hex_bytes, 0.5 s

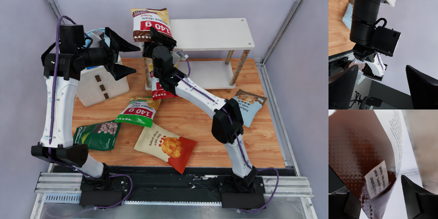R -67 550 682, -6 -7 100, -43 90 3, 59. L -111 487 483, 79 36 50, 28 -93 23, 83. Camera 953, -2 86 51, 100 2 0

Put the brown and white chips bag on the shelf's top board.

80881C7FC7978447E000058E6058989A6844C4B006
